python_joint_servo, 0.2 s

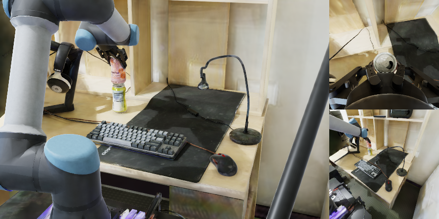R joints -166 -58 83 -143 -102 23, 738 269 219, 49 -10 -87, -20 -98 0, 61. Camera -620 -460 660, 86 33 -39, 36 -93 0
arm.servo_j([-2.896, -1.006, 1.447, -2.492, -1.787, 0.396])
arm.gripper.move(0.061)

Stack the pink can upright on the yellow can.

arm.servo_j([-2.893, -0.992, 1.458, -2.518, -1.790, 0.400])
arm.gripper.move(0.021)
